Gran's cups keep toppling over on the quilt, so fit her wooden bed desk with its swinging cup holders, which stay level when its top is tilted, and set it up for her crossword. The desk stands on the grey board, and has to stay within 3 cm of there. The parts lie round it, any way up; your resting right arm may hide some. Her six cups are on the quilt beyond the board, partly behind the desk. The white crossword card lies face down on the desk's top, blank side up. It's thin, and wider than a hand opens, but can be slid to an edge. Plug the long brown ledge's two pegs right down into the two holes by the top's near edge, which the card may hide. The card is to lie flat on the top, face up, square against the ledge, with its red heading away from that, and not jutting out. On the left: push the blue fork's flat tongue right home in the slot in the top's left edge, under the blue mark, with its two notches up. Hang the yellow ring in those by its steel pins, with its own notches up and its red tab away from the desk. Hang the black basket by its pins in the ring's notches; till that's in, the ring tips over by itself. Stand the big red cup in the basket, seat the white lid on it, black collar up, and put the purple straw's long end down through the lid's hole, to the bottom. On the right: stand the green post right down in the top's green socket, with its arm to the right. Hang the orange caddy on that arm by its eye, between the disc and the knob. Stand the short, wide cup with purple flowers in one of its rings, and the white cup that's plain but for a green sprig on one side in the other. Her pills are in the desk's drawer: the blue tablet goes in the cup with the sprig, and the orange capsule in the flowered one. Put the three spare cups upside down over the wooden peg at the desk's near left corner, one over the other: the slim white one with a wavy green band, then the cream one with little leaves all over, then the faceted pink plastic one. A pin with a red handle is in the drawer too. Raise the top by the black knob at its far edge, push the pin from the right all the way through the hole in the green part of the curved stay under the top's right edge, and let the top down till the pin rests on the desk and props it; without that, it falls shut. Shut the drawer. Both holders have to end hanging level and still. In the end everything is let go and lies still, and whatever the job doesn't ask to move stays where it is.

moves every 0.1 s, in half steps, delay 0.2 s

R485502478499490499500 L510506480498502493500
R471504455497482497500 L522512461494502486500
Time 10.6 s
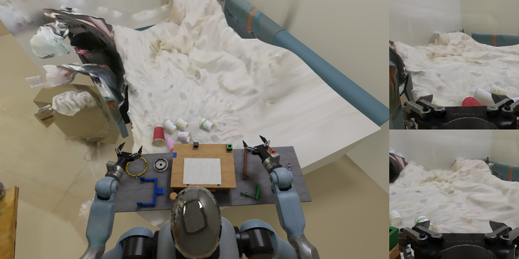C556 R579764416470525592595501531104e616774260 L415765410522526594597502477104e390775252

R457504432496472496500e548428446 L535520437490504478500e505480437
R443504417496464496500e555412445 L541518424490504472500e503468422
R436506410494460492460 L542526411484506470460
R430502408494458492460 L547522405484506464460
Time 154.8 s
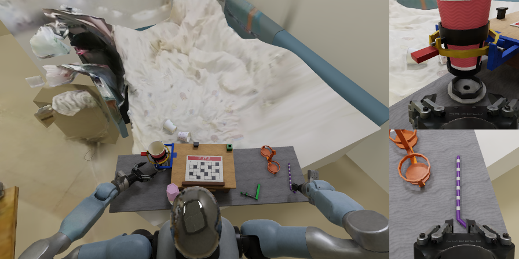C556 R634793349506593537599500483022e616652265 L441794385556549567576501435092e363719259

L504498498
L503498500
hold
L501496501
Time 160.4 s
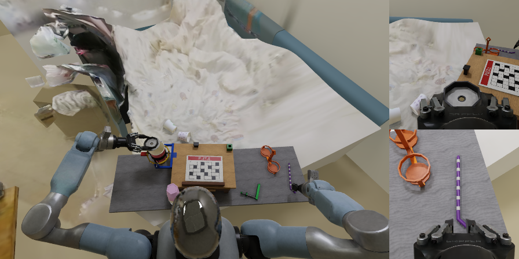C556 R634793349506593537599500483022e616652265 L448746396583548528535494407068e365706288

hold
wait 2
L499510501504500501490
L496518502507500504490
L496524499506498505490
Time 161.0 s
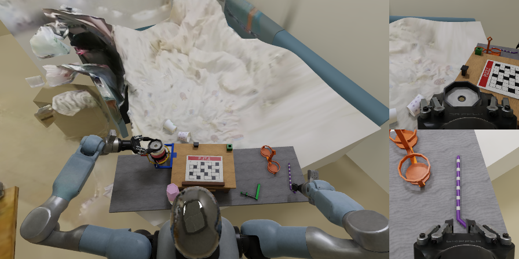C556 R634793349506593537599500483022e616652265 L450746394583548529534497406068e364707286

L500516497
L503516497
L501518499
L499522499
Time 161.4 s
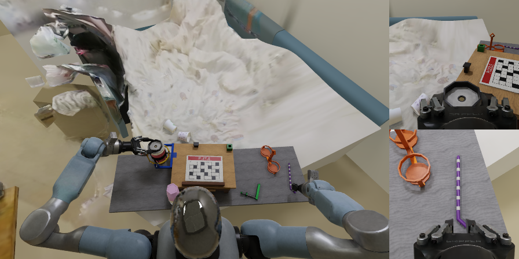C556 R634793349506593537599500483022e616652265 L450749394582548530535499406068e364708285

L499520499
L500514500
L500510500
L499508499
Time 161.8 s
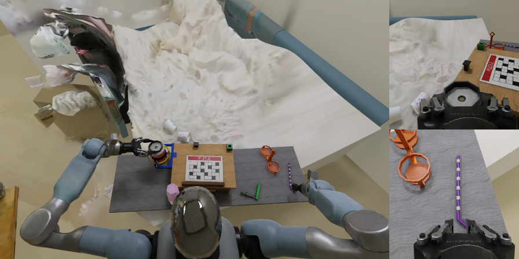C556 R634793349506593537599500483022e616652265 L450751394582548530535499406068e364708285

L499508499
L499508499
L499508499
L499508499
L499508499
L499506499
L499506499
L499506499
L499506499
L497506500
L499506501
L500506500
L499506499
L499506499
L499506501
L499506501500500500517
L499506499500500500517
L499506499499500501515
L501492501500500500506
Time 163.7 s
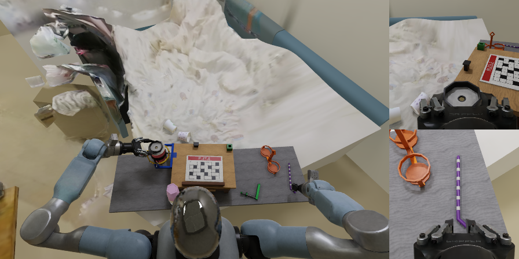C556 R634793349506593537599500483022e616652265 L450753394582549530535499406079e364708285

L503488503
L503488503
L504486504
R500520508 L486476495
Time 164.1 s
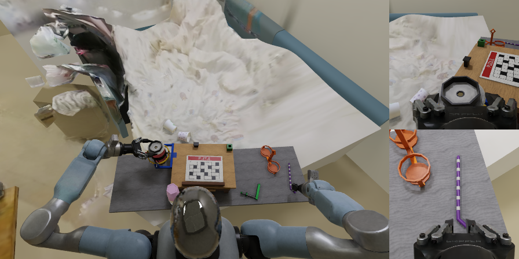C556 R634793349506593537599500483022e617653265 L450754394582550530535498407084e364708284

R501540517 L467464489
R501546520 L453458490
R505540518 L454456491
R505528515 L473468497
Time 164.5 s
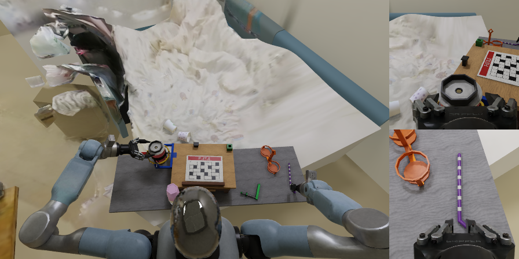C556 R634800352506593537599500483022e621657268 L443750391582550529535498406084e363709282

R503520511 L490478505
R505510507500502500478 L502486504
R503504503500502500478 L503486503
R503500503500500500487 L503486503
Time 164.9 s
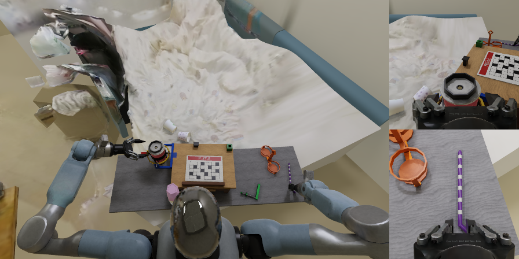C556 R634803353506593537599500483014e624660270 L441749390582550530535498406084e363709279

R501500501500500500494 L503486503
R501500501500500500494 L503486503
R501500501500500500494 L503486503
R501482501 L501488501
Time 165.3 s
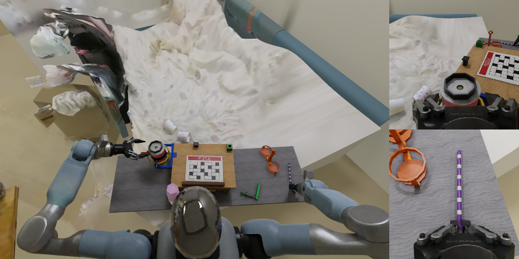C556 R634803353506593537598500483007e623660270 L441748391582549530535498406084e363709279

R501468501 L501492501
R500464506 L501496501
R497480503
R497484503
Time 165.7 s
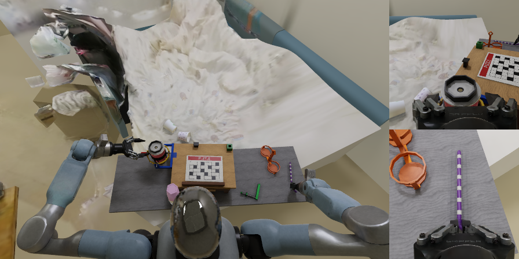C556 R635799353506593537598500482007e622658269 L441747391582549530535499406084e363709280

R497482500
R499480501
R499484501
R499484501
